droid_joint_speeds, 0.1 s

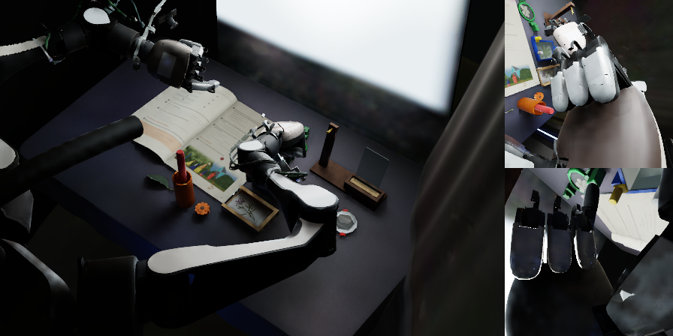R joints -24 -95 80 -88 -48 21, 520 -36 54, 0 22 -98, -99 -11 -2, 64, tips 19 114 76, 22 26 84, 9 71 10, 26 66 -2, 39 65 -17. L joints 7 -42 74 100 -61 36, 496 191 262, 34 -11 -93, 1 -99 12, 88, tips 33 -121 79, 29 -6 84, 25 -66 19, 40 -65 2, 52 -63 -12. Camera -208 -462 1119, 51 36 -79, 58 -82 0

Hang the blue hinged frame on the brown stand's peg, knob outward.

[-0.04, 0.09, -0.10, 0.00, -0.16, 0.29, 0.12, -0.003, 0.015, -0.001, -0.003, -0.015, 0.001, 0.000, 0.000, 0.000, 0.000, 0.000, 0.000, 0.000, 0.000, 0.000, 0.00, 0.00, 0.00, 0.00, 0.00, 0.00, 0.01, 0.000, 0.000, 0.000, 0.000, 0.000, 0.000, 0.000, 0.000, 0.000, 0.000, 0.000, 0.000, 0.000, 0.000, 0.000]
